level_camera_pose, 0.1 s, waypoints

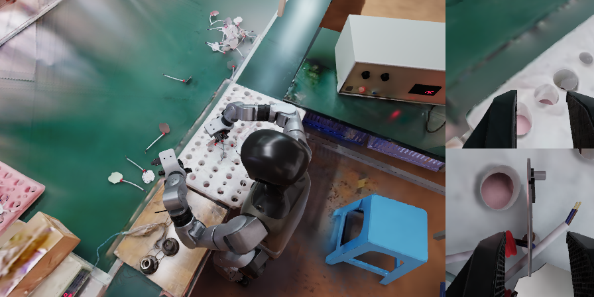R -36 909 594, -47 87 -14, -56 -17 81, 25. L -168 829 449, -18 56 81, 94 -14 31, 21. Camera 983, 0 86 52, 100 0 0
R491727399453587486444483581025 L458707362482556581594486531021

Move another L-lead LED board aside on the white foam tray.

R491728398453587486444484581024 L465707361490556582597486521021
